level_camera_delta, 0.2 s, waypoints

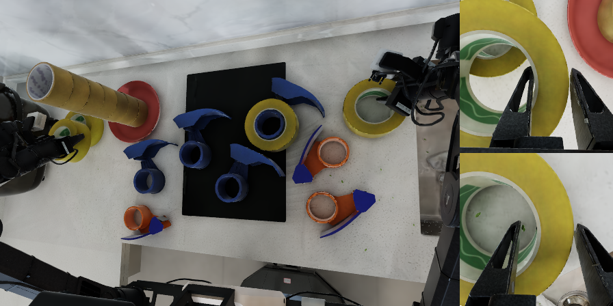R 127 678 209, -40 88 26, 52 -1 85, 47. L -709 600 136, 0 86 51, 100 -3 5, 29. Camera 719, -34 93 11, 94 34 0

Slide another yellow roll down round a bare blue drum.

R498503501500500500496 L552476465501496502471
